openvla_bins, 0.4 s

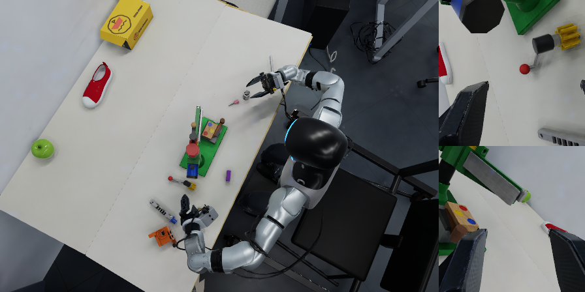R 116 -203 1089, -86 45 -21, -37 -86 -34, 40. L -103 194 1012, -16 -61 78, 38 68 62, 62. Camera 1159, 0 -24 -97

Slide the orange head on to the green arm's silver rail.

129 127 129 127 127 130 132 123 155 129 87 95 151 199
